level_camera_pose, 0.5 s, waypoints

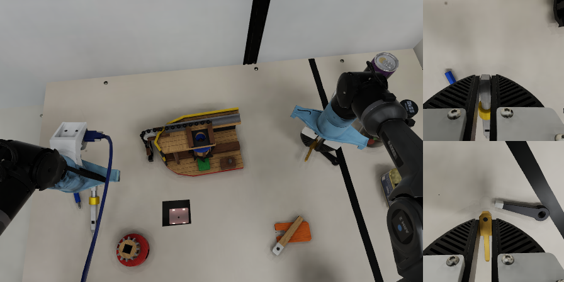R 250 665 272, 0 100 1, 87 1 -49, 13. L -257 622 168, -2 98 18, 100 2 0, 12. Camera 710, 0 92 39, 100 0 0
R562666318500600501587501451013 L436655292498598518600502500012

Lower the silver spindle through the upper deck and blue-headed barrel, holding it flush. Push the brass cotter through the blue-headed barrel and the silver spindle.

R557663311500600500562500422000 L452637294503585553600502491000
